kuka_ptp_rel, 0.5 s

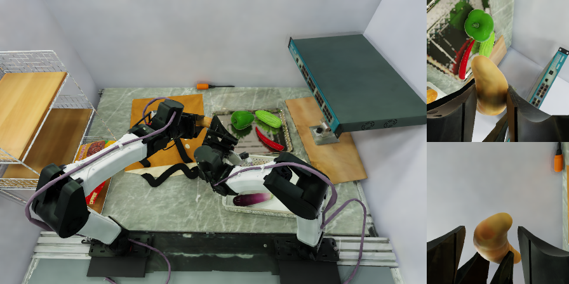R joints 59 108 54 45 74 115, 363 -5 208, 96 -28 -3, 5 27 -96, 59. L joints -34 86 64 -16 -9 -107, 371 46 216, 75 -31 -58, 60 -6 80, 30. Camera -150 -24 888, 55 3 -84, 2 -100 -2

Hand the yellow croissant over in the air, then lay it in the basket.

R: PTP_REL {A1 -0.23, A2 0.00, A3 0.29, A4 -0.65, A5 -0.13, A6 0.27}
R: GRIP(8.5)
L: PTP_REL {A1 0.02, A2 0.00, A3 0.00, A4 0.10, A5 0.05, A6 -0.07}
L: GRIP(11.8)
